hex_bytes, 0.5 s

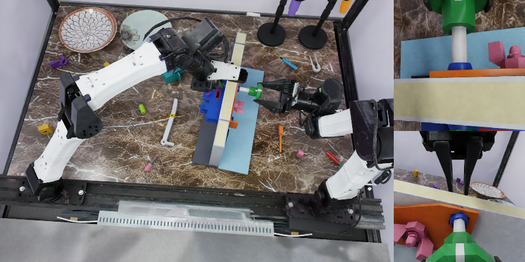R 197 756 439, -98 -1 22, 21 -26 94, 45. L 79 746 462, 53 84 11, -21 25 -94, 16. Camera 926, 2 92 39, 100 -2 0

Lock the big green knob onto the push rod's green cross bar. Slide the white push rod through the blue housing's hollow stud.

80380E7F57EF7FB7F844A7FA8038017FE80E7FFAAC
